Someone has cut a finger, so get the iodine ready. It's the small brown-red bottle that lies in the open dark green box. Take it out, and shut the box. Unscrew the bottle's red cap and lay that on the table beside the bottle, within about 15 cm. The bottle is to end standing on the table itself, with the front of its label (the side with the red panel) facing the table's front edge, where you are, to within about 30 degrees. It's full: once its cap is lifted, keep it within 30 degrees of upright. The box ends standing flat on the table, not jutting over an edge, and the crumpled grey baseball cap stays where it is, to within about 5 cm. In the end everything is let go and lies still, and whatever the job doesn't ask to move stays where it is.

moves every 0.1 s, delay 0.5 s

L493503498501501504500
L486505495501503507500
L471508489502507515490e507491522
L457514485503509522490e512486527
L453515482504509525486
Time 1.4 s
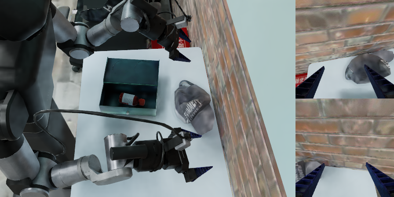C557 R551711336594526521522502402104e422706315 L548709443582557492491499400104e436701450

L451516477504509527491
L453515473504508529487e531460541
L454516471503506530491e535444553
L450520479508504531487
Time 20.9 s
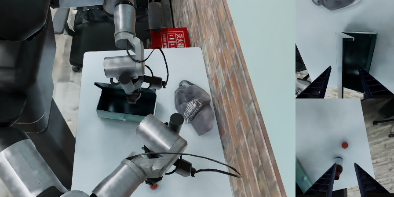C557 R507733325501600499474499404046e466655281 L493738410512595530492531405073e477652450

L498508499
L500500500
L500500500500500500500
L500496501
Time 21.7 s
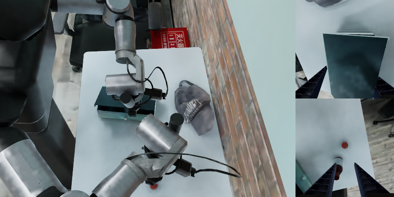C557 R507733325501600499474499404046e466655281 L493748408513592536493537407091e477657441

L500492499
L500486498
L501485496
L500486495
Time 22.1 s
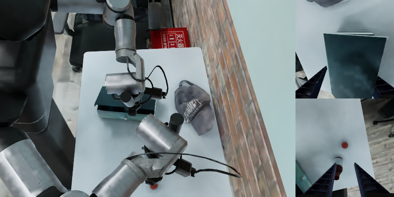C557 R507733325501600499474499404046e466655281 L493747408512593536493537407092e477656441

L498493490498500500506e503487495
L496499487496500500506e503489495
L496508491495501500509
L495514495493500501506
L495517500494500501500
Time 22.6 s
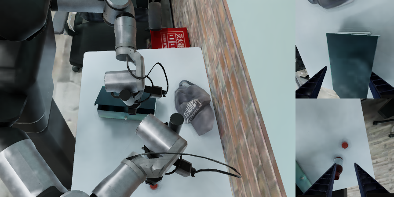C557 R507733325501600499474499404046e466655281 L493742407512593536493537407092e478654441

L495517500494500501500
L496512502496500501500
L498506505
L500502508
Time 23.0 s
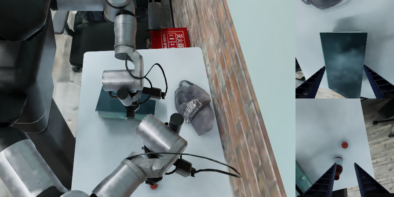C557 R507733325501600499474499404046e466655281 L492743403512595530493531405101e478652441

L500502510
L500501511
L499501508
L500501508
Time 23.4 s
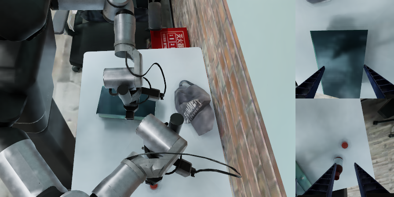C557 R507733325501600499474499404046e466655281 L491748403511597523493524403102e477654445

L500502509
L499502508
L499501505
L499501504
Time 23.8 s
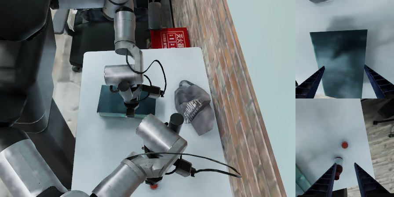C557 R507733325501600499474499404046e466655281 L491748406511597523493524403103e477654448

L499501503
L499501502
L499501502
L499501502
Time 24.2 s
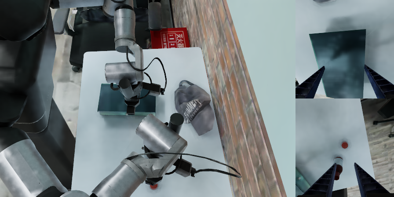C557 R507733325501600499474499404046e466655281 L492748408511597523493524403103e477653450

L499501502
hold
hold
hold
hold
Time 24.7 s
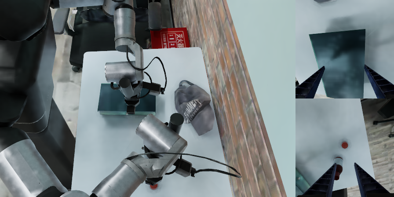C557 R507733325501600499474499404046e466655281 L492748409511597523493524403103e476653451

L499497495
L499493490
L500473491495500500500
L502456495491500500500
L503455497491500500500
L501461497492501500500
L502473498494501500500e495491516
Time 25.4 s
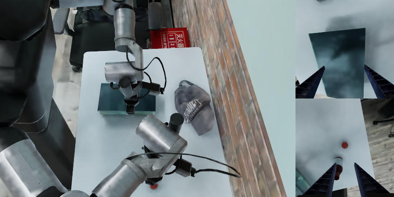C557 R507733325501600499474499404046e466655281 L491748409511597523492524403103e476652452

L502483497496500499500e496497510
L499493498
L500497499
hold
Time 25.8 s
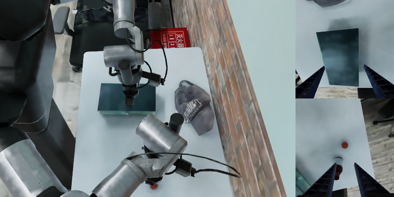C557 R507733325501600499474499404046e466655281 L491734408509599514492514401103e476645458

L500499499
L500498499
L501498499
L501499499
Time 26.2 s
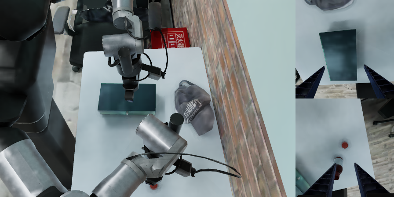C557 R507733325501600499474499404046e466655281 L491728407510599509492510401103e474643462

hold
hold
hold
hold
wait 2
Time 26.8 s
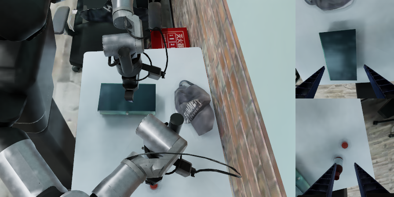C557 R507733325501600499474499404046e466655281 L491728407510599509492510401103e474643463

hold
hold
hold
hold
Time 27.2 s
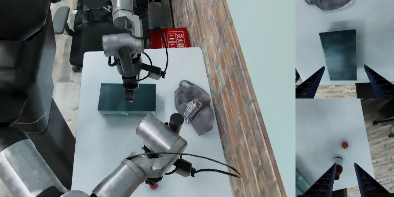C557 R507733325501600499474499404046e466655281 L491728407510599509492510401103e474643462

hold
hold
hold
hold
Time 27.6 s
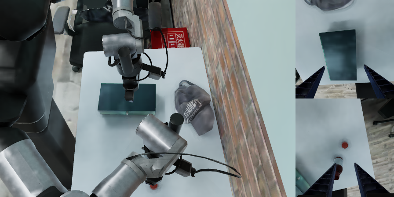C557 R507733325501600499474499404046e466655281 L491727407510599509492510401103e474643462

done
